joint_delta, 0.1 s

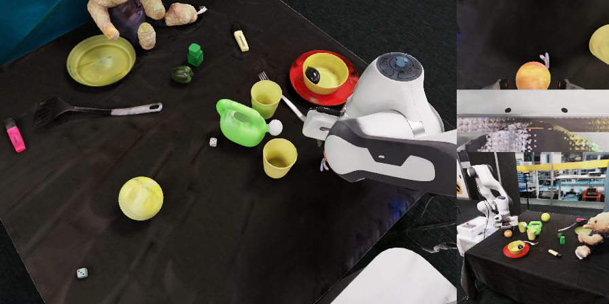R joints -12 -13 -17 -155 -6 145 76, 356 -195 72, 1 -1 -100, 82 57 1, 79. Camera 244 245 761, 35 -30 -89, -64 -77 1

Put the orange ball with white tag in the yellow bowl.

R507545493511520523485501
